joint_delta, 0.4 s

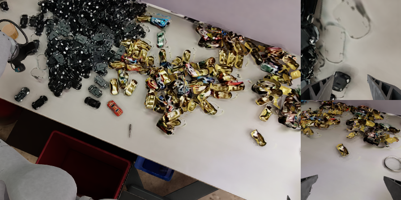R joints 6 49 -34 -119 51 6 35, 252 -397 192, 75 32 -58, 39 -92 -1, 78. L joints 46 -18 -23 -48 61 -45 -14, 394 644 61, 31 11 -94, -68 72 -14, 40. Camera 94 12 1099, 28 12 -95, 38 -93 0

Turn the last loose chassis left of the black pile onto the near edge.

L471482530528632490601501
